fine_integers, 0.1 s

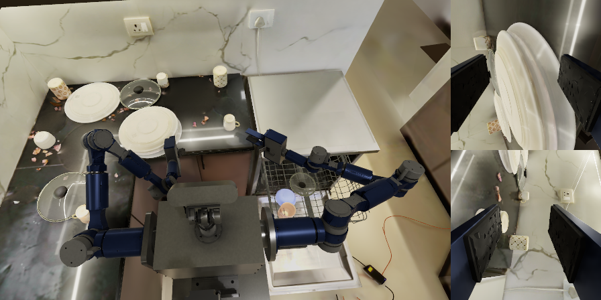R 461 -178 140, 66 74 -14, 9 10 99, 40. L 491 179 57, 88 11 -47, -46 -5 -88, 60. Camera -167 -45 1032, 53 -2 -85, -6 -100 -1
46067,-17798,13985,7369,19339,16883,3961,49143,17882,5711,-16255,14476,-8602,5960

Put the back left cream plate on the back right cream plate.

46090,-17813,13997,7361,19334,16870,4026,49200,19466,7892,-16010,14581,-8321,5987
